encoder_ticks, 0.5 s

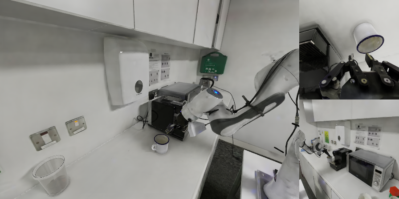R joints -9 -7 27 -141 -27 169 56, 565 192 127, 58 5 -81, 15 97 17, 36. Camera 293 702 546, 60 -71 -36, -77 -64 0
1947,1973,2351,445,1746,3969,2680,36

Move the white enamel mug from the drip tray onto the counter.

1935,1980,2360,454,1731,3973,2692,36
